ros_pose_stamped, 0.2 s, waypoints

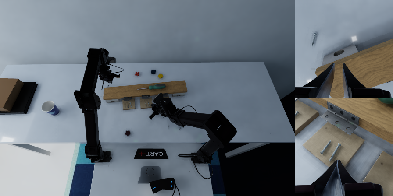R 306 -12 21, 56 59 -58, 72 -70 -1, 1. L 434 258 102, -1 -11 -99, -26 -96 10, 12. Camera -145 6 933, 49 1 -87, 1 -100 -1
right_pose: {position: {x: 0.3055, y: -0.0122, z: 0.0208}, orientation: {x: -0.820, y: -0.345, z: -0.419, w: 0.180}}
right_gripper: {position: 0.0008}
left_pose: {position: {x: 0.4345, y: 0.2582, z: 0.1021}, orientation: {x: 0.990, y: -0.132, z: 0.003, w: 0.053}}
left_gripper: {position: 0.0122}

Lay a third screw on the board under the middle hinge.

right_pose: {position: {x: 0.3046, y: -0.0131, z: 0.0182}, orientation: {x: -0.825, y: -0.344, z: -0.412, w: 0.177}}
right_gripper: {position: 0.0019}
left_pose: {position: {x: 0.4438, y: 0.2790, z: 0.0803}, orientation: {x: 0.984, y: -0.167, z: -0.003, w: 0.058}}
left_gripper: {position: 0.0219}
